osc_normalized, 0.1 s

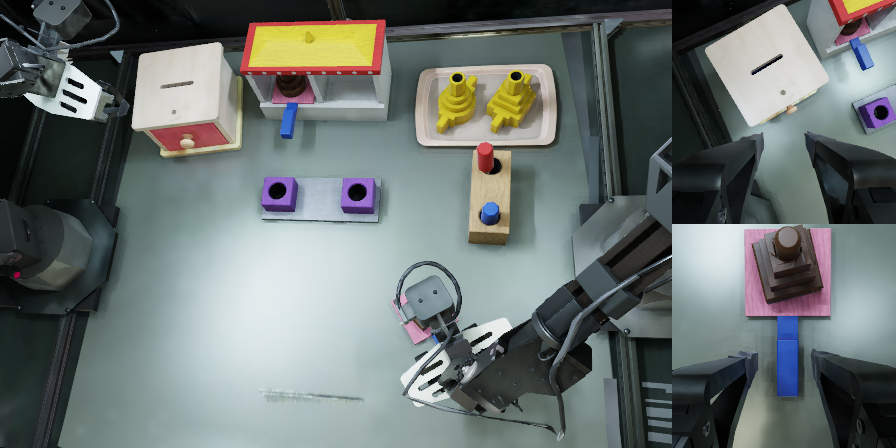R -135 -190 31, 28 19 -94, 52 -86 -1, 38. L 164 276 232, 39 -19 -90, -43 -90 1, 34. Camera -241 -192 854, 33 20 -92, 7 -98 -18

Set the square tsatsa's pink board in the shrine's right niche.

[0.000, 0.000, -0.018, 0.000, 0.000, 0.000, -0.16, 0.000, 0.000, 0.000, 0.000, 0.000, 0.000, -0.06]
